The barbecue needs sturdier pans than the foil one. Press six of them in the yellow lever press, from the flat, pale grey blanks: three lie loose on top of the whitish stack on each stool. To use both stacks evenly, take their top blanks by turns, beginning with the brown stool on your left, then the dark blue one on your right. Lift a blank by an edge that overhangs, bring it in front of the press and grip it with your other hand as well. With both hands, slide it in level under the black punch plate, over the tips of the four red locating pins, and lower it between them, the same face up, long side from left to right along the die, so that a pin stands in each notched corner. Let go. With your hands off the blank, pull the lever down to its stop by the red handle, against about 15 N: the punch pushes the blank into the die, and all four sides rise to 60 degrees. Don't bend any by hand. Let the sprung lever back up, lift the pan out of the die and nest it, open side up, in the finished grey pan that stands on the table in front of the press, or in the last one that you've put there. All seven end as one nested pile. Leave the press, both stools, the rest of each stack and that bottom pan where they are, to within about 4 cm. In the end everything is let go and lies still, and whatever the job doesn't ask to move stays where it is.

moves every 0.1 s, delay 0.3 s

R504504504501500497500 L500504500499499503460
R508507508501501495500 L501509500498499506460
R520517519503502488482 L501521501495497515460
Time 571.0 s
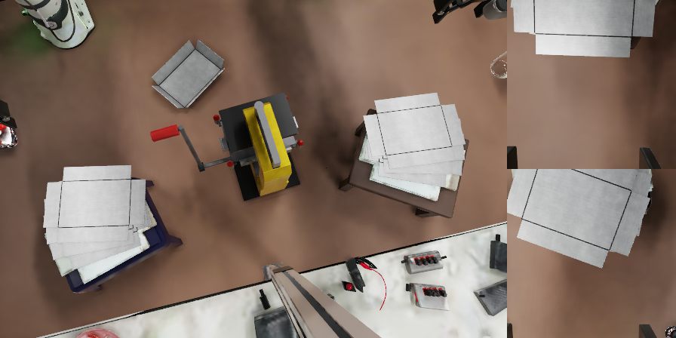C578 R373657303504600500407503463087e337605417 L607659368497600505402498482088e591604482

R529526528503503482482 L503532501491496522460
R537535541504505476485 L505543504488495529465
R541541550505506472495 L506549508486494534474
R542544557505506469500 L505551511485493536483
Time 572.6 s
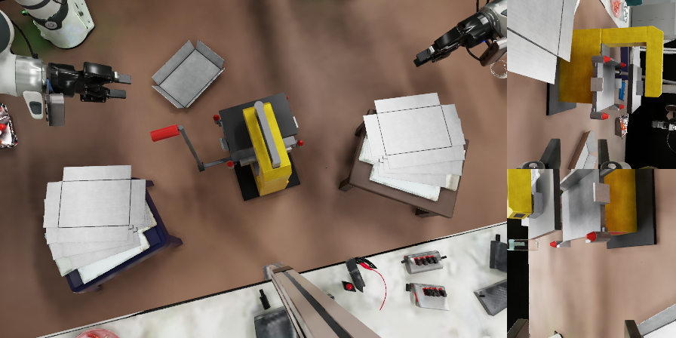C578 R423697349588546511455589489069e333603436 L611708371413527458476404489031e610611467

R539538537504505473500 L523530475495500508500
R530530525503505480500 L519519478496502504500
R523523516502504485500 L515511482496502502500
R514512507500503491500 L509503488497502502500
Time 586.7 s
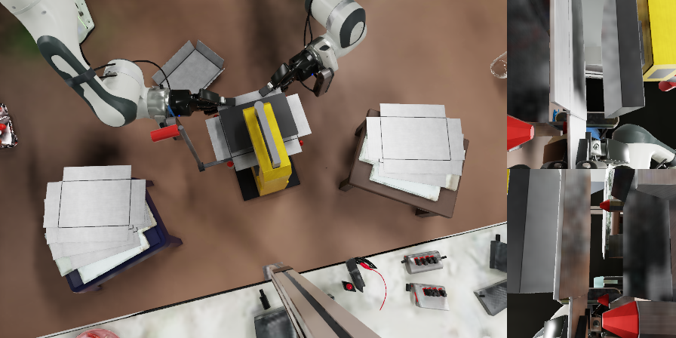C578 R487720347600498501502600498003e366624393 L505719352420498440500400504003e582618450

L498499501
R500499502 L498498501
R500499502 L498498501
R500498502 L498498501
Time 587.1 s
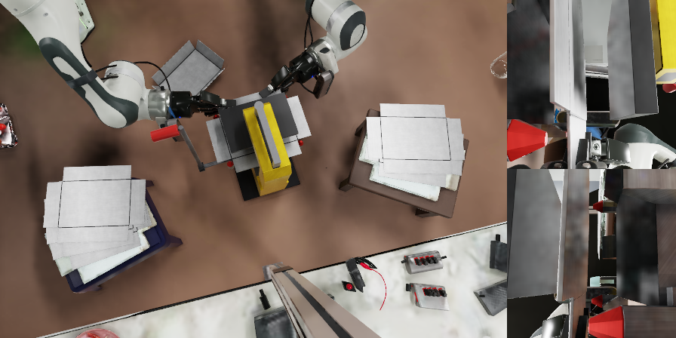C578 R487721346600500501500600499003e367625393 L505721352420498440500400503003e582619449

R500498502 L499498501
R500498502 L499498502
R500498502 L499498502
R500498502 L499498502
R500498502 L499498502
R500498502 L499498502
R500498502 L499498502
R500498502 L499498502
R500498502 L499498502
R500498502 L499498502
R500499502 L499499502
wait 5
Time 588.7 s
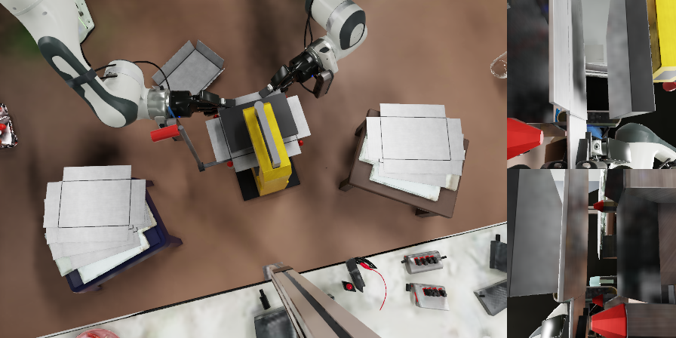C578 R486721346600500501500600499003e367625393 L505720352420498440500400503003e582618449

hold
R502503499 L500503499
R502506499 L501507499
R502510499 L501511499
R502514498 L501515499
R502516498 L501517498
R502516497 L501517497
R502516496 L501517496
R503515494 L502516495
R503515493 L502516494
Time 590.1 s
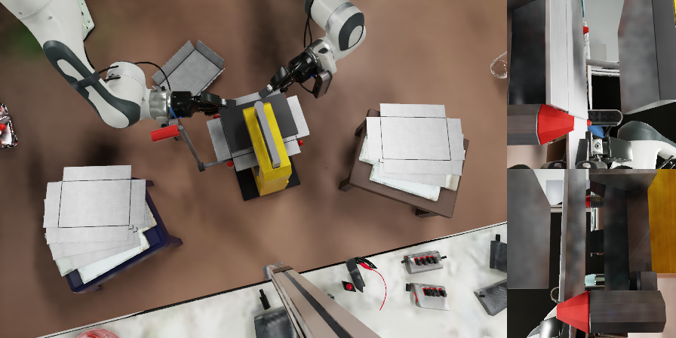C578 R486725348600501501499600500003e368626392 L505724353420500441499400502003e582620447

R501510495 L501511495
R501509495 L501510495
R501508496 L500509495
R501506497 L500507496
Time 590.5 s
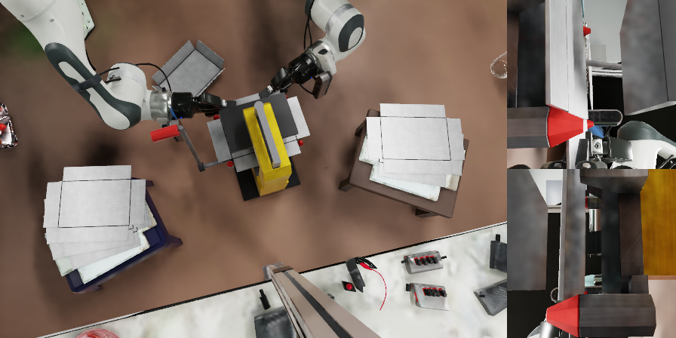C578 R487726347600501501499600500003e368627391 L505725353420499440498400503003e582621446

R501505497 L500506497
R501505498 L500505497
R501505498 L500505498
R501505498 L500505498
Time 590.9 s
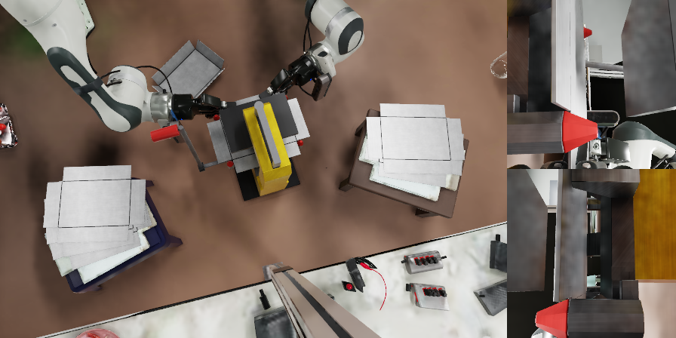C578 R487727347600499501501600499003e369628390 L505726352420497440500400504003e582622444

R501500498499500500538 L500502498501500499539
R501496498499500500538 L500498498501500499539
R501496498499500500536 L501498498501500499536
R501494497499500500527 L502499499501500499527
R497494499499500500519 L503501504502500499519
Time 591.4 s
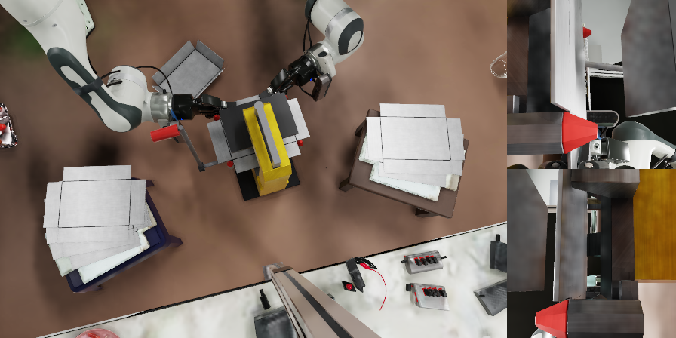C578 R487727347600499501501600499010e369628390 L505726352420497440500400504010e582622444

R493494501499500500510 L503502509502500499510
R482494507 L503501520
R472493513500500501500 L503500530502500498500
R458483513504500502510 L507496538504503494500
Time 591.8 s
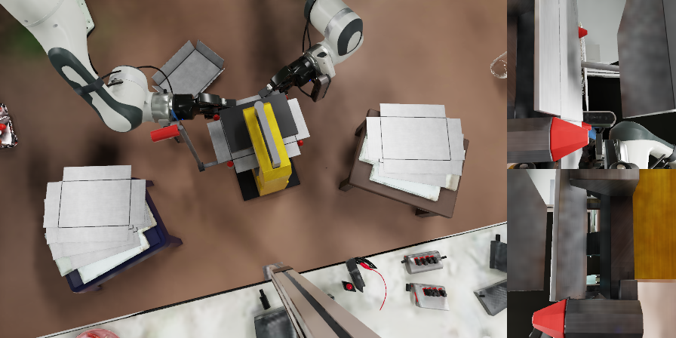C578 R487727347600499501501600499040e369629390 L504725351420496441501400505041e582622444

R446472511507501502510 L513489541506505490500
R437453500513501504507 L523480536509511483500
R432439492519501506500 L533473530513515477500
R429429485524501507500 L544468521516517472500
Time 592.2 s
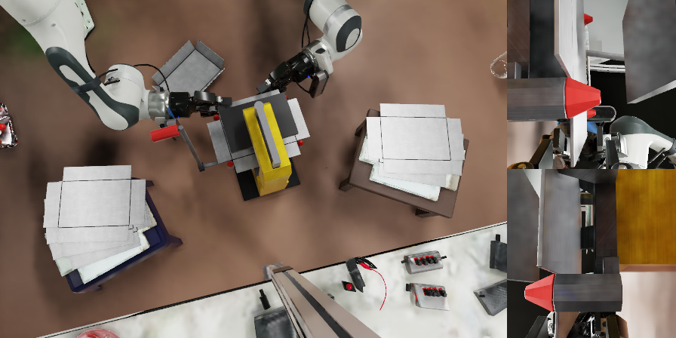C578 R484729349600500501500600500044e368628390 L503727356419497442501400504042e581622445

R428425482526501509500 L551466514517517470500
R431426481527501510500 L551471504519517470481
R435428480526502511500 L547478495521517471482
R449430475522502510500 L542489483523517472485
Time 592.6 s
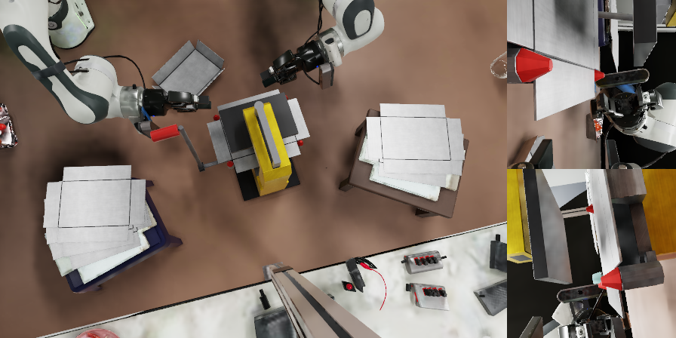C578 R467715345600504501496598518051e356616399 L508721365410521461480402495042e583612459

R462432470518502508500 L538498472525516473494
R480436462512502506500 L533504464527516476500
R494440454507502505500 L531508458528517477500
R503456450504502504500 L528512456527515480500
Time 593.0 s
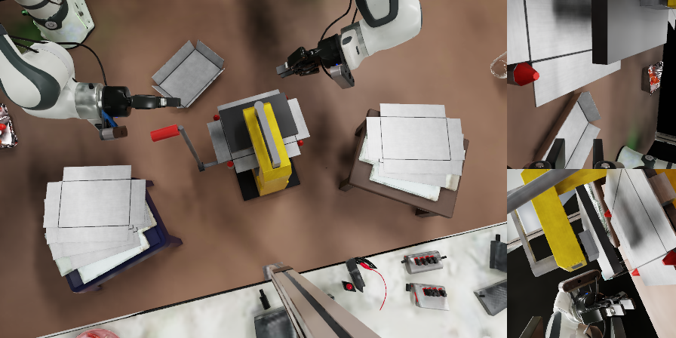C578 R452694336599511503489591540051e345608412 L519714366415552489450415486024e585608467

R507470449503501504500 L526513454525514481500
R508491452503501503500 L520511460519510486500
R507507454503501503500 L515509466514507489500
R505514463502501503500 L509505475509503493500
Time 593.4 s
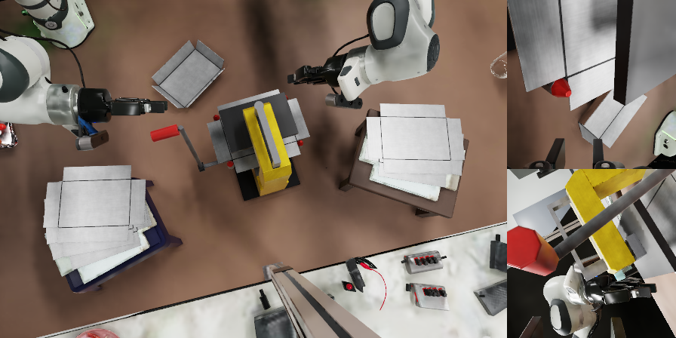C578 R450676325599513503487588546051e342606416 L527713359430569521428434478024e586615454

R502514470502501503500 L507501483505501495500
R499508479 L505498488502499497500
R496501486 L506496491
R494498490 L506496493
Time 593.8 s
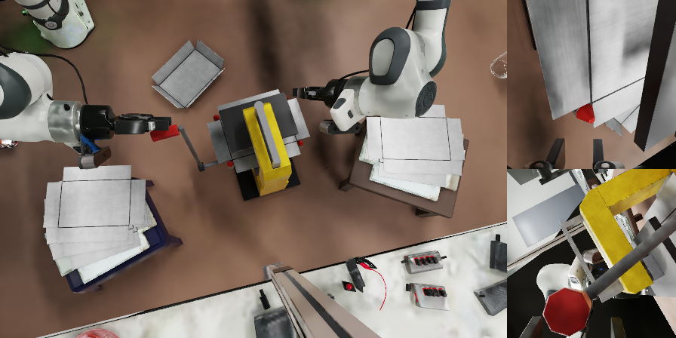C578 R454676315599514503486587547051e345609408 L531717353440571537420444476024e586626439

R493496493 L507496495
R493496494 L506498496
R493497494 L504499498
R494497495
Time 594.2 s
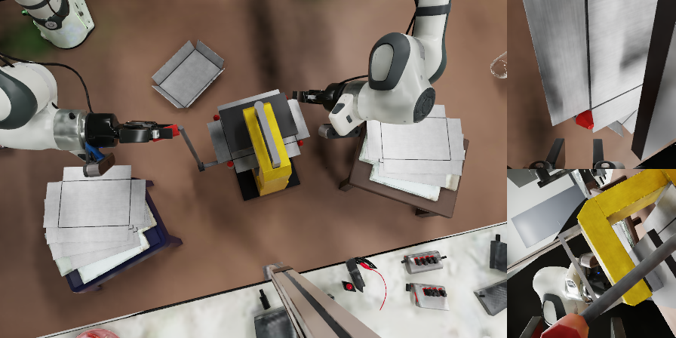C578 R455679312599514503486587547051e346611405 L531717351440571538420445476024e585628437

R495498497
R498498500
R499499501
R500499502
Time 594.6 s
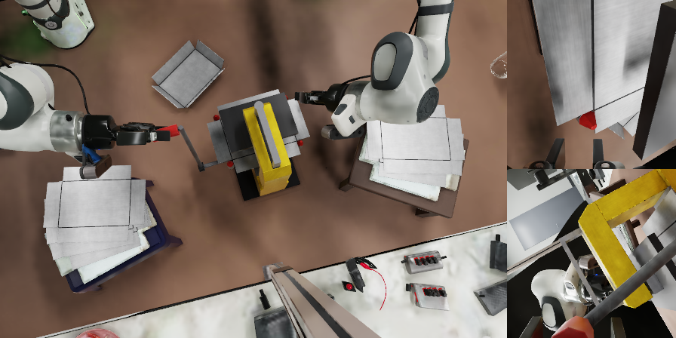C578 R454678311599515503485587547051e346611405 L532716350441572537419447475024e586628437

R500499502
R500499502
R500499503
R500500502
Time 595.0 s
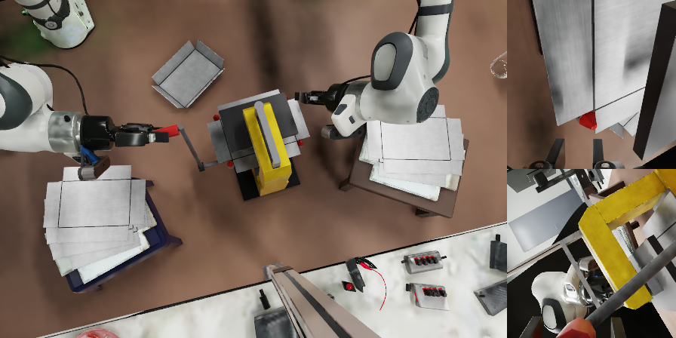C578 R453678310599516503485586548051e346610405 L532716350441572537419447475024e586629437

R500501502
R500502502
R500502502
R500501502
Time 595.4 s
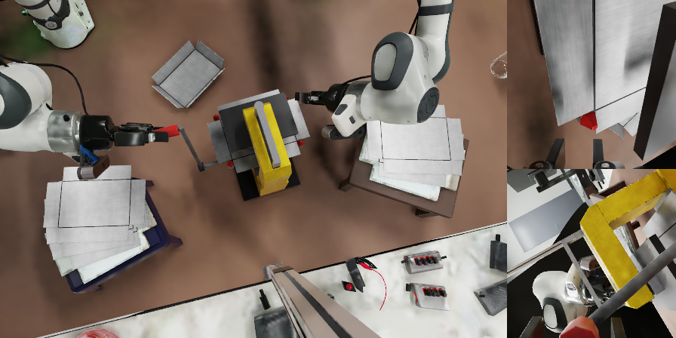C578 R453677310599516503485587548051e346610405 L532716350441572537419447475024e586629437

R500501502
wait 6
R499500500
R498500500
R498500499500500499460
R498500499500500499460
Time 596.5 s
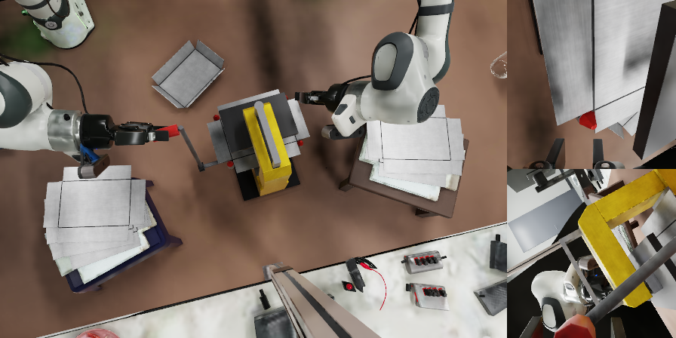C578 R453678310599516503485586548051e346610405 L532716350441571537419446475024e586629437

R498500499500500499460
R498500499500500499461
R498499499500500499470
R498500499500500499473
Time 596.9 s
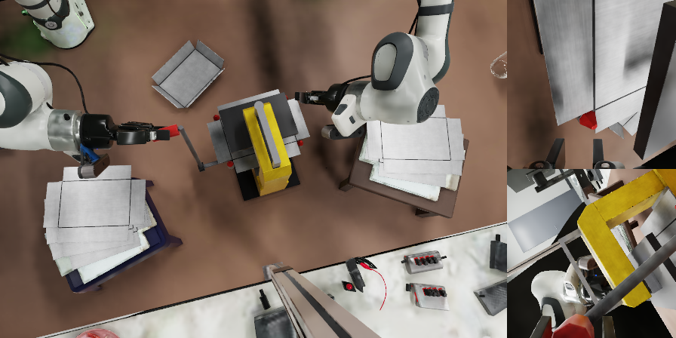C578 R453678311599516503485586548034e345610406 L532716350441571537419446475024e586629437

R497501504500500499473
R495502509500500499473
R491507523
R487511536
R483519550
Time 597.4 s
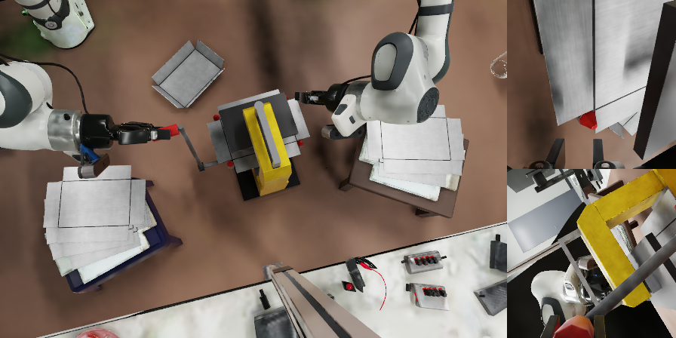C578 R453678311599516503485586548027e345610406 L532716350441571537419446475024e586629437

R480526560
R479535563
R479541563
R480546559
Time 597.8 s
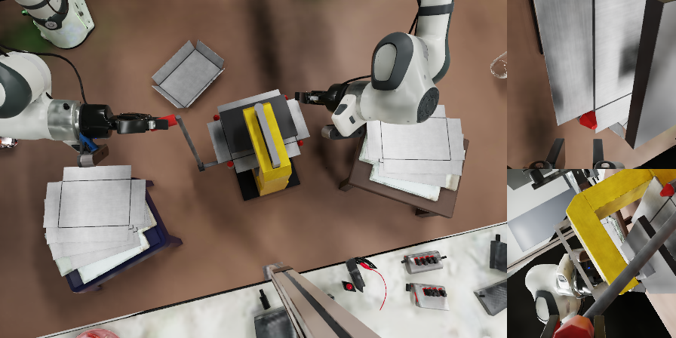C578 R450680319599516503485586548027e343608411 L532716350441571537419446475024e586629437

R481550554
R484551546
R486552540
R485561541
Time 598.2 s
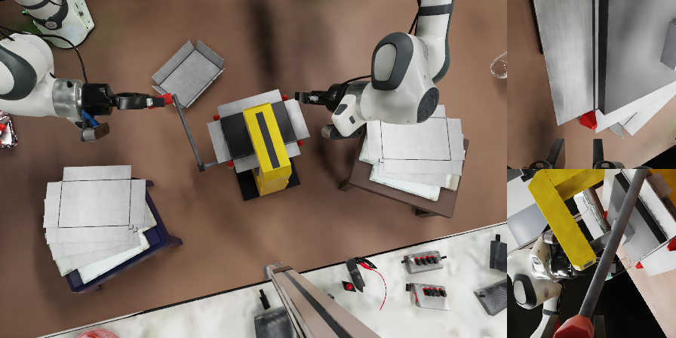C578 R445690336599515503485586549027e341605418 L532716350441571537419446475024e586629437

R484570543
R486574539501499503490
R487577535501499503490
R488577530502499503490
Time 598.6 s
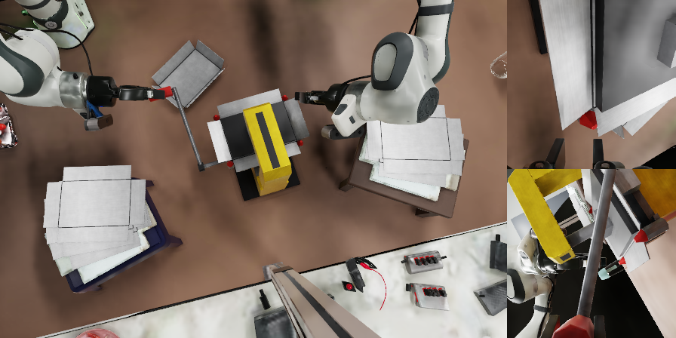C578 R443699344599513501488587547027e341605419 L532716350441571537419446475024e586629437

R490576525502499504490
R491573519502499504490
R493570515502499504490
R494568511502499504490
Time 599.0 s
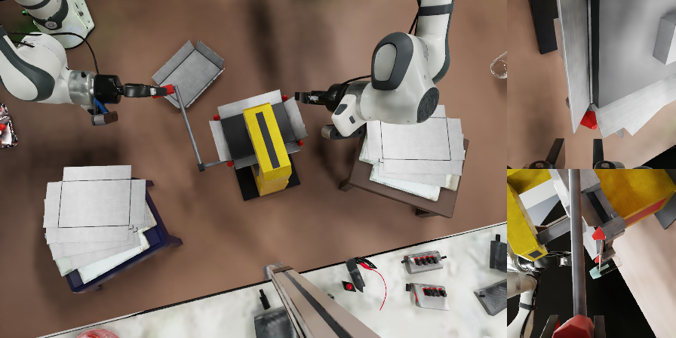C578 R441711351599512501488588546027e343607414 L532716350441571537419446475024e586629437

R495567508501499503490
R496564505501499503490
R497561502500499503490
R497553500500500503490
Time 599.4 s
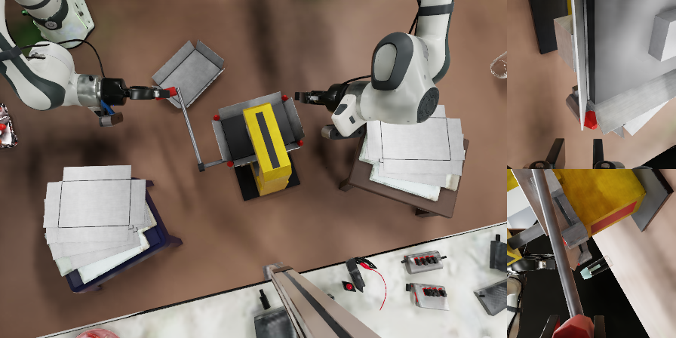C578 R440723355599513502488587547027e346610406 L532716350441571537419446475024e586629437

R498547499501500504490
R497547499502500506490
R497547499502500506490
R497547499502500506490
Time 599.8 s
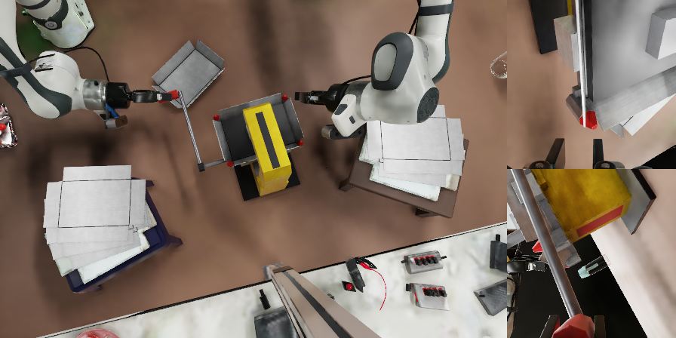C578 R439729356599510503490588546027e348614399 L532716350441571537419446475024e586629437

R497547499502500506490
R497547499502500506490
R497547499502500507490
R497547499502500507490
